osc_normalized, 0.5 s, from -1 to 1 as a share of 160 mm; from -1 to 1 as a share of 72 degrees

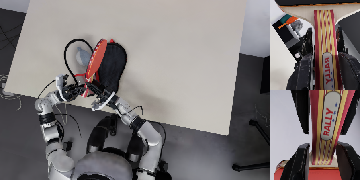R 337 161 210, 36 90 26, -56 -1 83, 29. L 313 174 194, 50 -82 29, -54 -4 84, 28. Camera 269 -49 905, 13 3 -99, 28 -96 0

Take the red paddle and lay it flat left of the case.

[0.001, 0.006, -0.005, 0.005, -0.001, 0.005, -0.33, 0.002, -0.005, -0.010, 0.004, 0.006, 0.000, 1.00]
